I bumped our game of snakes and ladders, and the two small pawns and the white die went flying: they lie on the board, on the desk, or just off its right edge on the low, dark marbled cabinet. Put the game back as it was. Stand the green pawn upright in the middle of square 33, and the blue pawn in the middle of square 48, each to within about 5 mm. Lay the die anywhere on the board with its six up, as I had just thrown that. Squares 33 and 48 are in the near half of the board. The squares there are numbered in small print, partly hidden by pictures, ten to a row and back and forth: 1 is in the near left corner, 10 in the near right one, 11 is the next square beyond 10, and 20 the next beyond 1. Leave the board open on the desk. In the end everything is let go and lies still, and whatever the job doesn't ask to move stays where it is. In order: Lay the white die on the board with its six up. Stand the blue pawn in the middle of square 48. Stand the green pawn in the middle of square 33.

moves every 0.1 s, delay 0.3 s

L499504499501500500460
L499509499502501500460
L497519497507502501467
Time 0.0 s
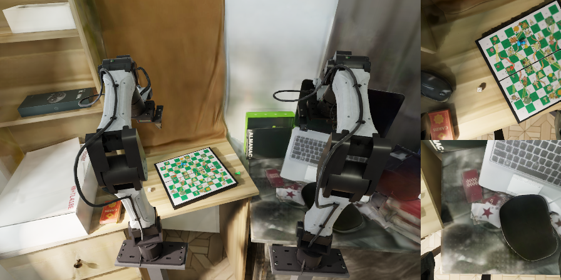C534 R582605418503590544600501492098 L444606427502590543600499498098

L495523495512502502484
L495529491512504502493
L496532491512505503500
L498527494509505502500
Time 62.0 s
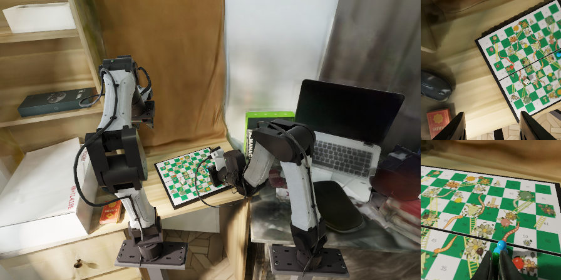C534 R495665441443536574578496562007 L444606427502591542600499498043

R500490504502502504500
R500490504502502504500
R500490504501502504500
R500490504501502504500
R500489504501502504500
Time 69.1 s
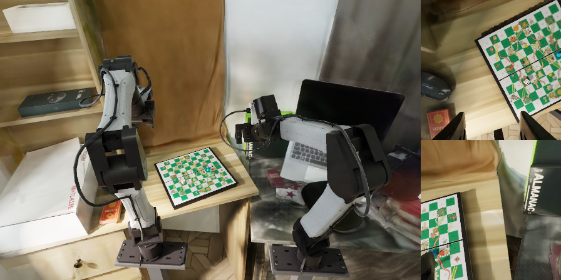C534 R535629446476563574597513520097 L444606427502591542600499498043

R534481507495508502500
R531483508496507502500
R530484509496507502500
R528485507496507502500
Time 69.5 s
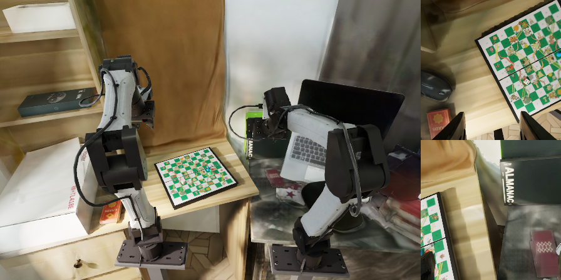C534 R547627447485570570599515507097 L444606427502591542600499498043

R528485508496507502500
R520485506498504502500
R516485506500503502500
R514485505500503501500
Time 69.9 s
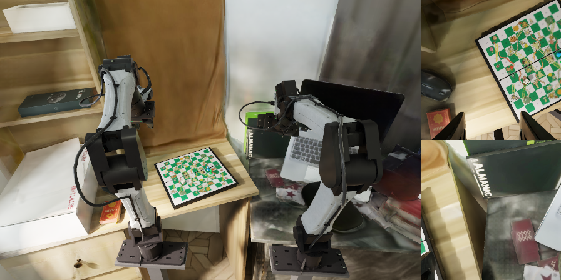C534 R557627448492576564599515496097 L444606427502591542600499498043

R514485505500503501500
R513486505500502501500
R512486504500502501500
R510487504
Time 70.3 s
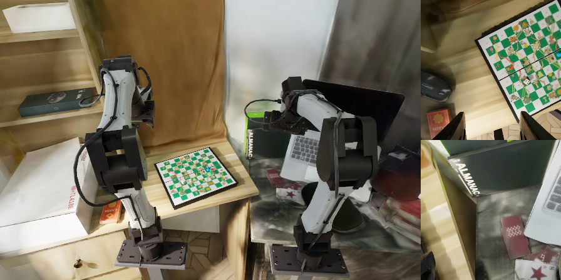C534 R562626449494579561598515490097 L444606427502591542600499498043

R509487504501501501500
R509487504501501501500
R509487504
R506486504
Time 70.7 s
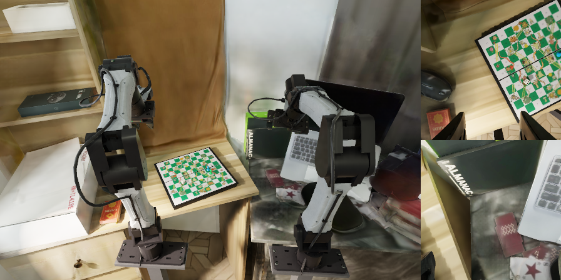C534 R566626449496581559598514486097 L444606427502591542600499498043

R504487503
R502487503
R502487502
R502487502
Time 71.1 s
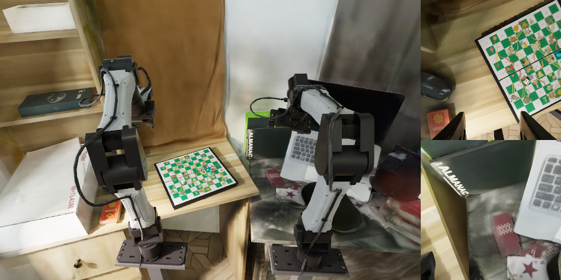C534 R567626450497581558598515485097 L444606427502591542600499498043

R502487502
R502487502
R502487502
R501489502
R500494501
R500497500
R500497500
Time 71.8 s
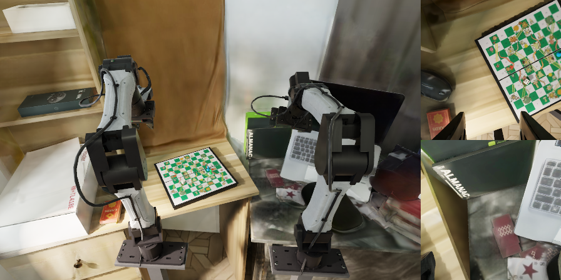C534 R568624450496580559598515485097 L444606427502591542600499498043

R500497500
R500497500
R500498500
hold
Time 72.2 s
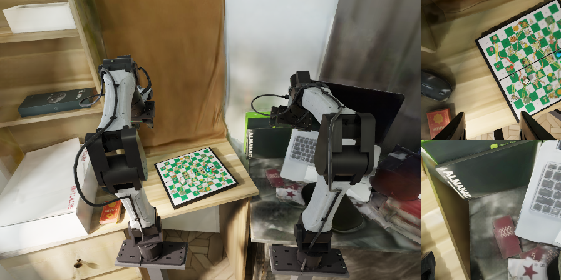C534 R568623450495580559598516486097 L444606427502591542600499498043

hold
hold
hold
hold
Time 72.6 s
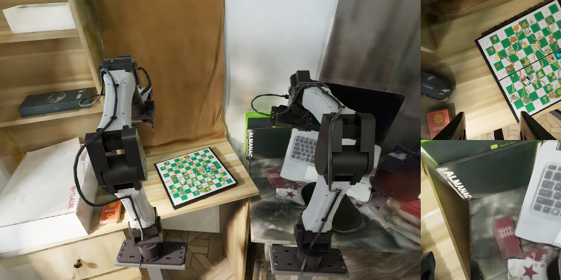C534 R568623450495580559598516486097 L444606427502591542600499498043

hold
hold
hold
hold
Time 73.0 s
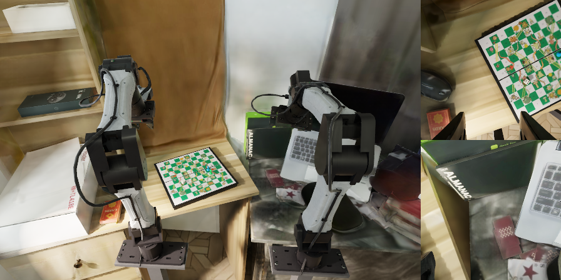C534 R568623450495580560598516486097 L444606427502591542600499498043

hold
hold
hold
hold
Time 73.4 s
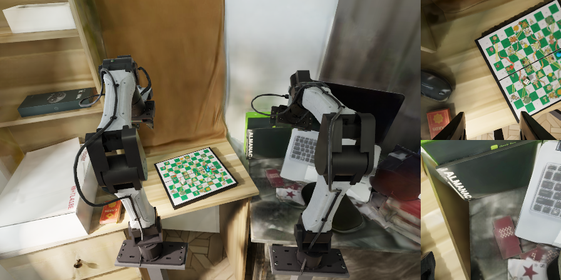C534 R568623450495580560598516486097 L444606427502591542600499498043

done
